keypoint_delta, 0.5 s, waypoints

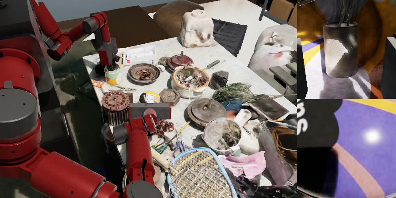R 5 681 687, 0 55 83, 100 0 0, 78. L -199 760 1055, 8 99 -7, -21 -5 -98, 34. Camera 849, 0 68 73, 100 0 0

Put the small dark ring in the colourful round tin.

R500500500504500500495500500 L538450451502500504504499494
